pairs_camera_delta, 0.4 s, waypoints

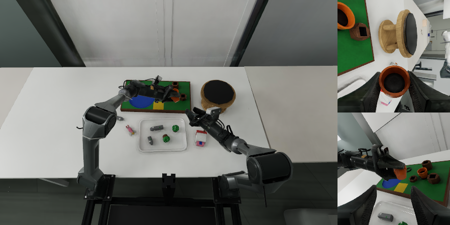R 109 -8 835, -63 -58 51, 70 -16 69, 55. L 33 -82 927, 88 15 46, 48 -37 -80, 42. Camera 907, 0 -52 -86

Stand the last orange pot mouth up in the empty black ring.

R: position x=+0 y=+0 z=+0 grip=+1 | L: position x=-43 y=-43 z=+58 rotation rx=+27.3 ry=-3.6 rz=+11.8 grip=-13
